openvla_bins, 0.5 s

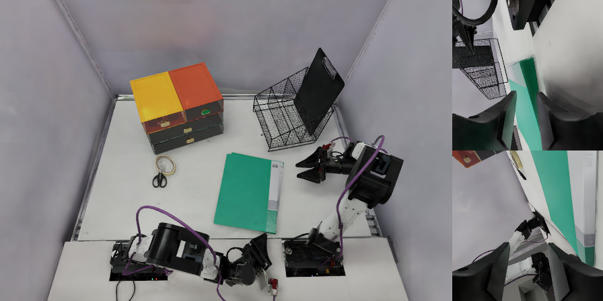R 281 72 954, -89 -5 45, 24 80 55, 48. L 136 322 907, 79 -26 56, -24 70 67, 23. Camera 970, 0 -53 -85

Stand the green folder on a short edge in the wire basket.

129 129 129 127 129 127 136 137 117 135 128 128 127 68
